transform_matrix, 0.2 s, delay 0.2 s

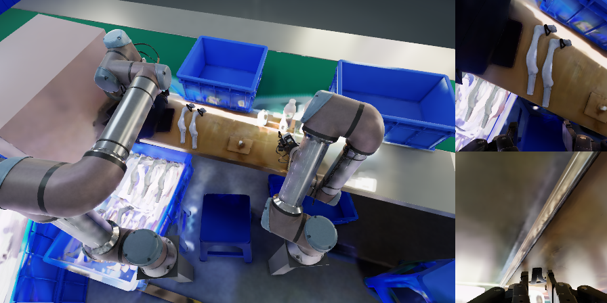R 511 -333 16, 78 0 -63, 1 100 1, 24. L 552 266 323, 2 -20 -98, 12 -97 20, 56. Camera -180 22 1066, 53 -3 -85, -7 -100 -1
right matrix: -0.628 0.010 0.778 0.511 0.011 1.000 -0.003 -0.333 -0.778 0.007 -0.628 0.016; gripper: 0.024
left matrix: 0.993 0.115 0.024 0.552 0.118 -0.972 -0.203 0.266 0.000 0.205 -0.979 0.323; gripper: 0.056

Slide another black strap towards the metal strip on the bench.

right matrix: -0.629 0.011 0.777 0.511 0.012 1.000 -0.004 -0.333 -0.777 0.007 -0.629 0.012
